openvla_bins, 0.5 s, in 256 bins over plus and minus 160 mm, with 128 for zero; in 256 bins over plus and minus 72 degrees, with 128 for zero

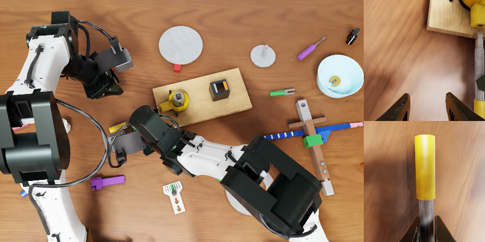R -117 4 926, -50 -27 82, -26 -86 -44, 11. L -164 -86 907, 52 26 81, 36 79 -49, 31. Camera 898, 0 -33 -94

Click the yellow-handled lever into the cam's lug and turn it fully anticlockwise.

128 128 128 128 128 128 0 128 128 128 128 128 128 82
